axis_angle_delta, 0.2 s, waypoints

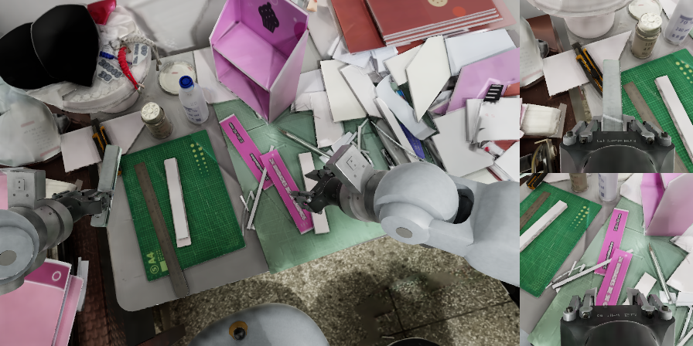R 398 -266 102, 45 23 -86, 47 -88 0, 46. L 535 124 70, 45 -19 -87, -39 -92 0, 31. Camera 243 -123 766, 29 -11 -95, -34 -94 0

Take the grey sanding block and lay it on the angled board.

right position: -1.7 -1.2 -2.0; rotation: 0.00 0.04 -1.00 14.1; gripper: 4.6
left position: 5.6 2.7 -1.3; rotation: 0.00 -0.03 1.00 15.5; gripper: 2.0
